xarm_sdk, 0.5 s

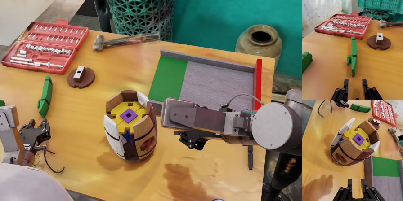R 373 -155 169, 35 65 -67, 90 -5 43, 18. L 418 254 38, 91 25 -34, 27 -96 1, 28. Camera 12 -202 725, 60 17 -78, 19 -98 -8
right.set_servo_cartesian([373.5, -155.1, 168.8, 147.2, -37.2, 108.4])
right.set_gripper_position(220)
left.set_servo_cartesian([417.9, 253.8, 38.3, 179.0, -70.4, 16.4])
left.set_gripper_position(337)

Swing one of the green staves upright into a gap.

right.set_servo_cartesian([373.0, -154.7, 168.5, 147.5, -37.5, 108.0])
right.set_gripper_position(205)
left.set_servo_cartesian([439.1, 260.6, 28.1, 178.8, -70.2, 17.0])
left.set_gripper_position(325)
